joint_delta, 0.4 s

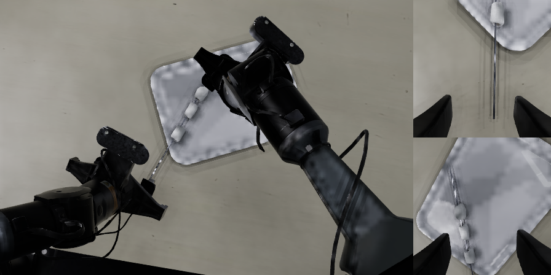R joints 40 107 -85 -3 58 71, 329 -32 151, 26 9 -96, -46 -86 -21, 57. L joints -58 78 -29 28 29 -63, 182 113 72, 39 -15 -91, -32 -95 2, 52. Camera 70 -27 888, 24 4 -97, 16 -99 0

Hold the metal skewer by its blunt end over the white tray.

R513538464499527527499 L473545474501518476498
